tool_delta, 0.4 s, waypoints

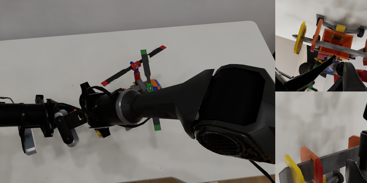R -124 611 306, -24 87 44, -39 -50 77, 24. L -186 613 294, 83 49 27, -44 27 86, 23. Camera 718, 0 86 51, 100 0 0

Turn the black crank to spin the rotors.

R500500500500500500481 L500500500499500500479
